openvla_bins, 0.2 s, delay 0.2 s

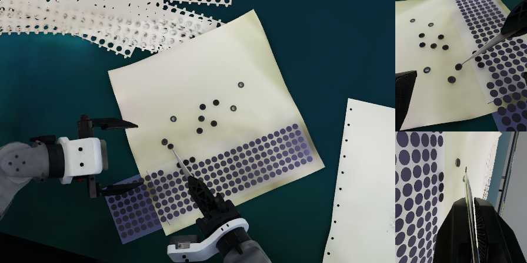R -6 81 807, -50 -70 51, -19 -49 -85, 4. L -96 37 777, 88 -5 48, 10 99 -7, 81. Camera 858, 1 -19 -98

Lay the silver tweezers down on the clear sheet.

129 122 129 128 128 128 0 128 128 128 128 128 128 255
